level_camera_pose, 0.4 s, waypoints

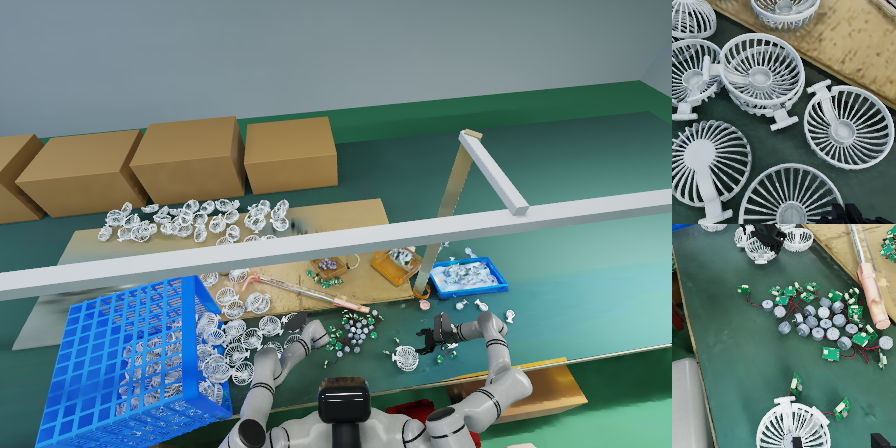R 301 1246 453, -56 82 14, 24 0 97, 61. L -183 1357 517, -29 90 32, 74 0 67, 4. Camera 1393, -2 75 66, 100 3 0
R575811363444582514524500597061 L454839379471590532574500567004

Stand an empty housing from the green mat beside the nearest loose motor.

R575811363444582514524500597062 L454825379471590532574500568000
